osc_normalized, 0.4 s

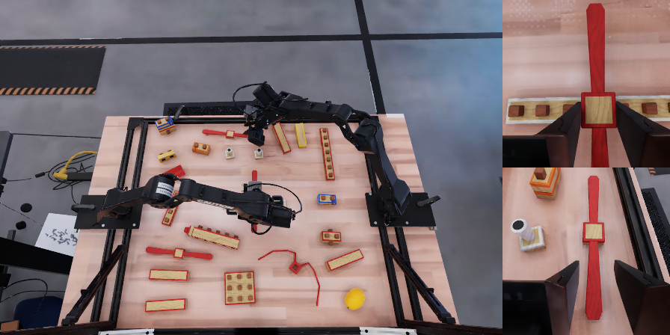R 305 28 61, 8 63 -77, 99 -12 0, 31. L 19 2 58, 50 -1 -86, -2 -100 -1, 31. Camera -301 15 1024, 42 0 -91, -1 -100 0

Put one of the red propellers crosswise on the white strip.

[0.000, 0.000, 0.000, 0.000, 0.000, 0.000, 0.19, 0.002, 0.005, -0.014, 0.000, -0.001, -0.005, 1.00]
